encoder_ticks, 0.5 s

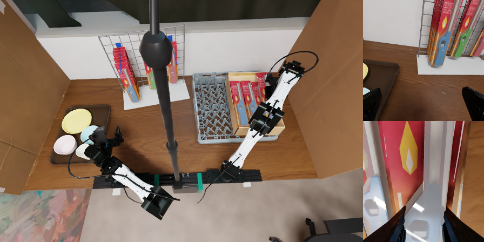R joints -37 130 139 -91 -3 -35, 367 -522 205, 15 -6 -99, -5 -100 5, 36. L joints 53 20 8 -1 50 2, 223 337 200, 99 6 -13, 7 -99 12, 91. Camera -186 -19 976, 49 -1 -87, -4 -100 -1
1632,3524,3630,1011,2016,1654,36,2650,2270,2139,2034,2621,2069,91

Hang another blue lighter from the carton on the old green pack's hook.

1638,3426,3622,1018,1971,1658,0,2650,2270,2139,2034,2621,2069,91
